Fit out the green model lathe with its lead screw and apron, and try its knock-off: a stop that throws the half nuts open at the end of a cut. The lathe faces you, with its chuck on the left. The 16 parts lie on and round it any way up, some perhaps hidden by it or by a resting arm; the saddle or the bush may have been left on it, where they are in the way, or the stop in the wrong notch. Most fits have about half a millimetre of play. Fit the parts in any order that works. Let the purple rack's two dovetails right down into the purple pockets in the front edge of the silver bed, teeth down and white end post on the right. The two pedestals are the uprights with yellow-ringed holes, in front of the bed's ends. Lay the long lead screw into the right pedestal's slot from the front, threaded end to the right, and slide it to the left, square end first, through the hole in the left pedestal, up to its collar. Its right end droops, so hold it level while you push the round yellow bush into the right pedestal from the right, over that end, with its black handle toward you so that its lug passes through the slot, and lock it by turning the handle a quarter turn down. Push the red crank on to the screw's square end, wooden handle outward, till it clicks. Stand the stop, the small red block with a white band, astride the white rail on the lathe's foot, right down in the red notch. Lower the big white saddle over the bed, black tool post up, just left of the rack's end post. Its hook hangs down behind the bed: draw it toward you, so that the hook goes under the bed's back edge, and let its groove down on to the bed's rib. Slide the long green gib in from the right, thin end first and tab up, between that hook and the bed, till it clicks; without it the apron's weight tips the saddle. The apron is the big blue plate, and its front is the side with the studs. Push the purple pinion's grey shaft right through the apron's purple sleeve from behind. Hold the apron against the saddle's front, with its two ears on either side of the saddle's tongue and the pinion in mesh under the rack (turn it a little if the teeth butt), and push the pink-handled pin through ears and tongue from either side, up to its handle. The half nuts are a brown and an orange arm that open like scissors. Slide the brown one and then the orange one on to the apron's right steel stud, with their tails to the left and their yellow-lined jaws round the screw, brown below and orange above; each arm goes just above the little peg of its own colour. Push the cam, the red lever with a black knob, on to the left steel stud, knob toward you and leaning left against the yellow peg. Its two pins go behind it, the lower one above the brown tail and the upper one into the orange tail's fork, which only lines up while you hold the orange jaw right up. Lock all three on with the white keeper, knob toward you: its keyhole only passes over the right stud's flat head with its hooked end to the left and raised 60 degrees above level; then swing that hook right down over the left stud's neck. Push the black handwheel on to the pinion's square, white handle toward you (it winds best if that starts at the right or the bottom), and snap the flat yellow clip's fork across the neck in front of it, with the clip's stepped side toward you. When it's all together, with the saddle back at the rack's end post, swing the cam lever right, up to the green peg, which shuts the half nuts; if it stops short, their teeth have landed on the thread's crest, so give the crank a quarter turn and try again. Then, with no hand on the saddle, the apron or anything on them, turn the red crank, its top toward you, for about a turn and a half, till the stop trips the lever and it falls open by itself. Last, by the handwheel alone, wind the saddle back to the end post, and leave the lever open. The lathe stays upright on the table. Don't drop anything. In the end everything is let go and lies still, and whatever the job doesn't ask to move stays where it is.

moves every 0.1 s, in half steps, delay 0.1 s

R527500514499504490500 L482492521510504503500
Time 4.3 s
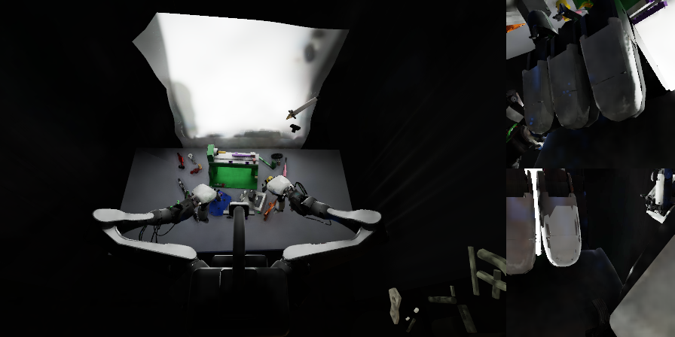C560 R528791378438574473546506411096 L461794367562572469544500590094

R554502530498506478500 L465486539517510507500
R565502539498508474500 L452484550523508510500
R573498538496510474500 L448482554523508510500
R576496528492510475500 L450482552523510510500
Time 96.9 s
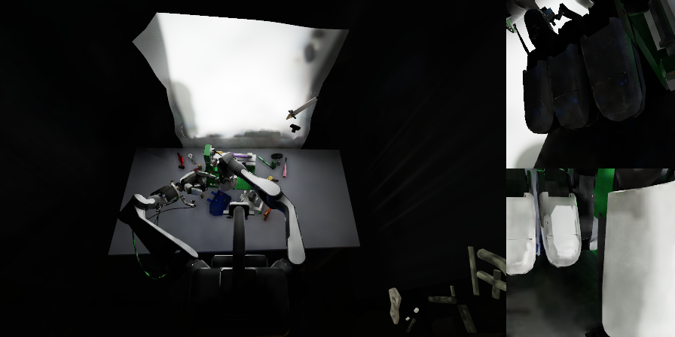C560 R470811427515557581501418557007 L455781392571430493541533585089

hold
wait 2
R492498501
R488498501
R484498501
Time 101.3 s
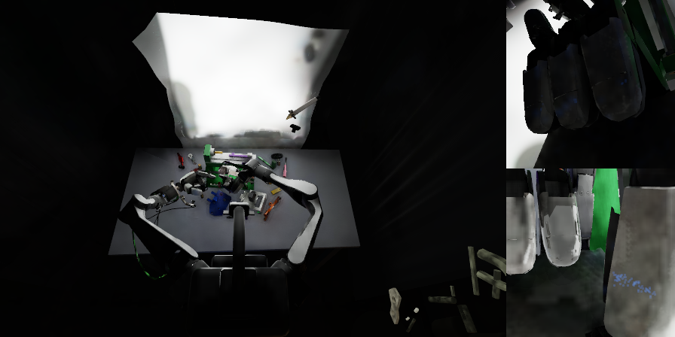C560 R468795416438519576507405529024 L455781392571430493541533585089

R521484484521474514506
R525482484523476512507
R529482484525478512506
R532482480527478510507
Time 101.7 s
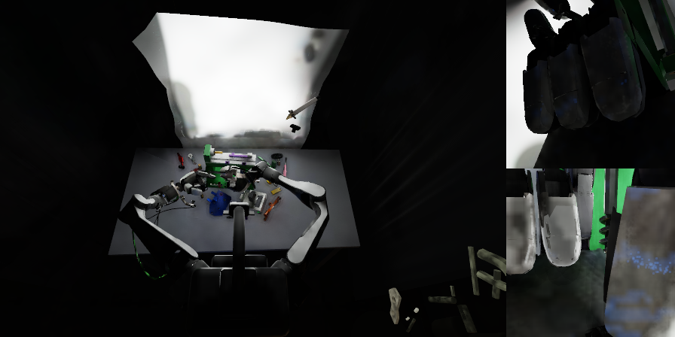C560 R471790412423499564512402513026 L455781392571430493541533585089

R534484481527480508506
R527490486522486506507
R521496492514492503506
R515498491510492501505
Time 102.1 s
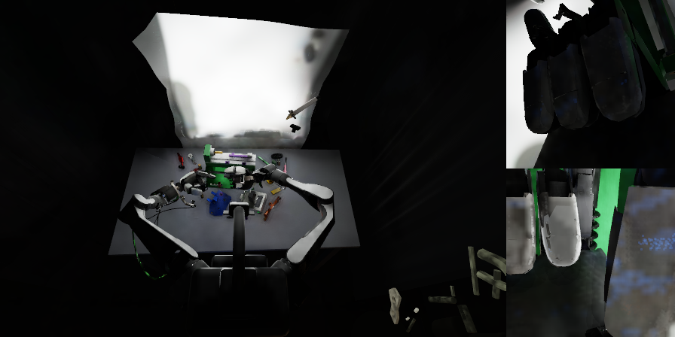C560 R476787410417486554516401498029 L455781392571430493541533585089

R513498489510492501505
R513500489510494501505
R513502491508496501500
R508504495
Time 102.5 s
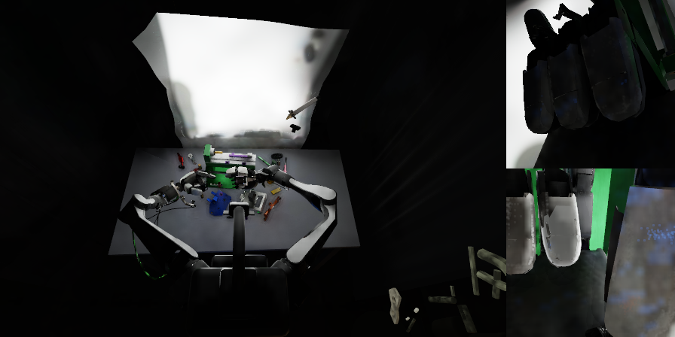C560 R478785409415481548517402492029 L455781392571430493541533585089

R502506496
R500506496
R500506496
R500506496
R500504496
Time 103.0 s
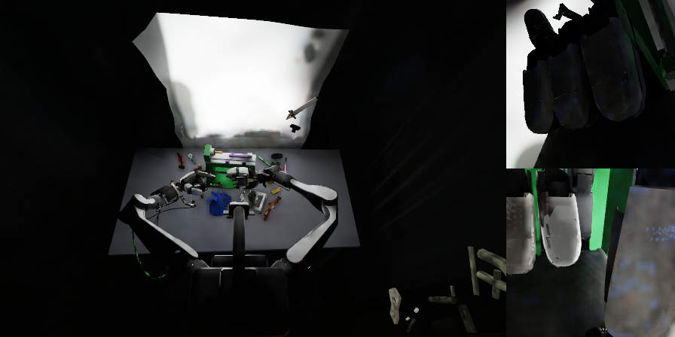C560 R478786408415481548517402491030 L455781392571430493541533585089

R500504498
hold
hold
hold
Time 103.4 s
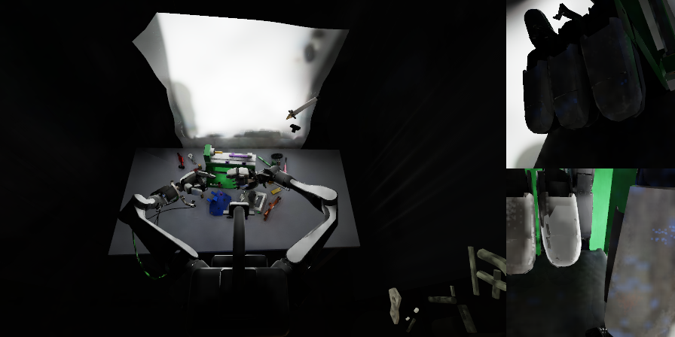C560 R478786408414481548517402492030 L455781392571430493541533585089

hold
R515492493514492501505
R527486484528484502505
R541486487534484503506
R545486489534486501506
R545488491534488499507
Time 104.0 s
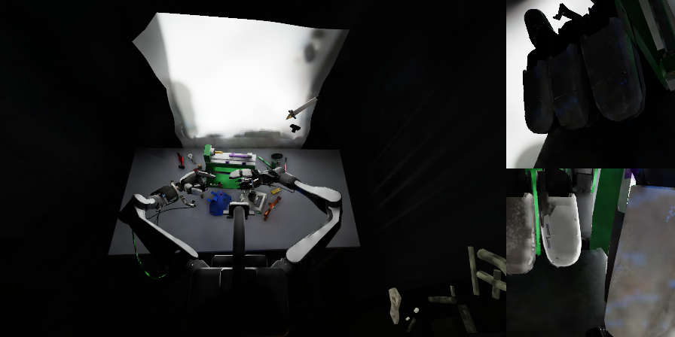C560 R484784404409472531520406473031 L455781392571430493541533585089

R545490489536490497506
R547492492537492495506
R547494492537492493506
R544498495537492491505
